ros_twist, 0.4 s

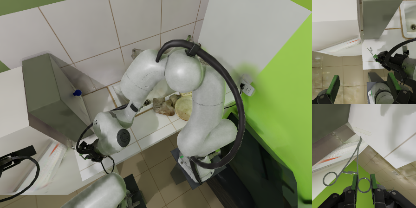R 252 280 145, 31 66 -69, -72 -32 -62, 27. L 203 360 487, 50 0 -86, 0 -100 0, 91. Camera -81 39 961, 45 -25 -86, -48 -88 0

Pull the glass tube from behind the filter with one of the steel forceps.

right_twist: {linear: {x: 0.025, y: -0.101, z: 0.036}, angular: {x: 0.01, y: -0.23, z: -0.18}}
right_gripper: {position: 0.000}
left_twist: {linear: {x: 0.000, y: 0.000, z: 0.000}, angular: {x: 0.00, y: 0.00, z: 0.00}}
left_gripper: {position: 0.091}
